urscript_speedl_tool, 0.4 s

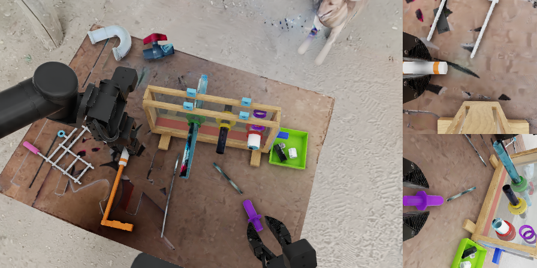R 136 793 110, -29 59 75, 93 0 36, 33. L -196 825 310, -1 100 -1, 98 1 -21, 18. Camera 845, 0 92 39, 100 0 0

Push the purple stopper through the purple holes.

speedl(in_tool([0.000, 0.000, 0.000, 0.00, 0.00, 0.00]), a=5) # right
rq_move(171) # right
speedl(in_tool([-0.002, 0.000, -0.002, -0.01, 0.00, 0.00]), a=5) # left
rq_move(162) # left
